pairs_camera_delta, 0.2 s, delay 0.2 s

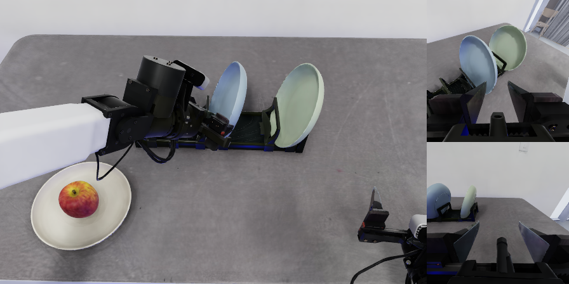R 315 92 535, 13 -67 73, 99 8 -10, 85. L 11 -37 617, 62 -2 78, 69 48 -54, 46. Camera 622, 0 -61 -79

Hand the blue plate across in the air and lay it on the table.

L: position x=+3 y=-5 z=+2 rotation rx=+0.8 ry=-0.4 rz=-0.9 grip=-1
